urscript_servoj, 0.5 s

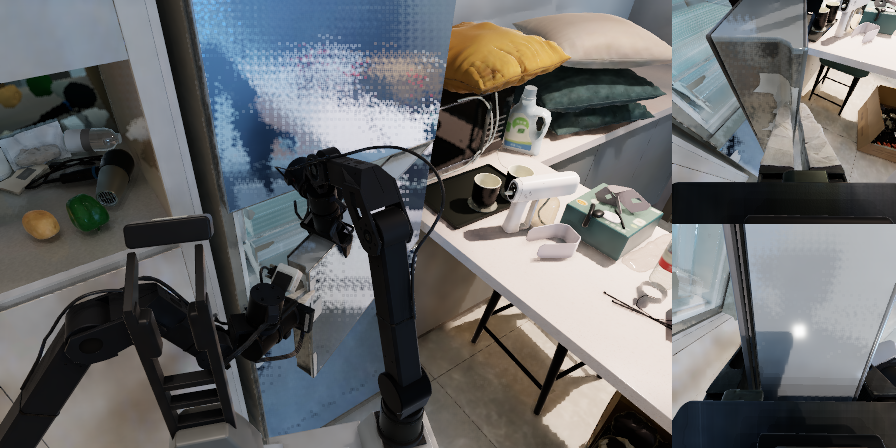R joints 18 108 -91 61 -13 62, 331 -266 4, 22 -15 -96, -70 -71 -5, 71. L joints -78 129 -70 -45 38 -6, 211 -191 -4, 74 -62 -27, -64 -76 -1, 10. Camera -436 -106 709, 76 -17 -63, -22 -98 0
servoj([0.3165, 1.8789, -1.5814, 1.0629, -0.2325, 1.0832]) # right
rq_move(75) # right
servoj([-1.3592, 2.2432, -1.2175, -0.7931, 0.6680, -0.0996]) # left
rq_move(231) # left

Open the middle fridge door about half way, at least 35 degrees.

servoj([0.2426, 1.7597, -1.4091, 0.9849, -0.1973, 0.9343]) # right
rq_move(101) # right
servoj([-1.4595, 2.3470, -1.4688, -0.6144, 0.8219, -0.1627]) # left
rq_move(254) # left
